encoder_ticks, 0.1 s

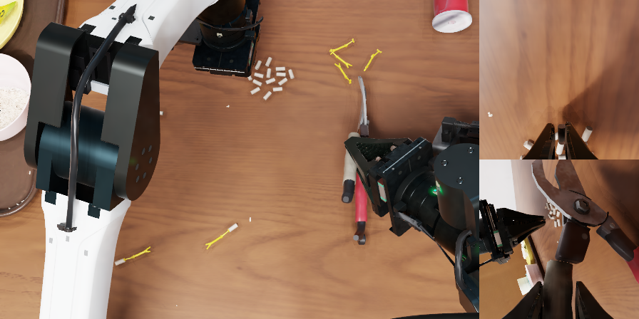R joints 29 101 18 58 -16 91, 310 -38 72, 65 64 -41, -38 -19 -91, 20. L joints -17 139 113 -63 1 -100, 450 115 24, 1 -2 -100, 99 -12 1, 6. Camera -8 -1 868, 36 11 -93, 6 -99 -10
2373,3192,2248,2704,1869,3079,20,1850,3631,3329,1326,2064,909,6

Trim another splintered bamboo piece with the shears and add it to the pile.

2380,3171,2242,2719,1868,3038,0,1850,3639,3335,1324,2054,912,19
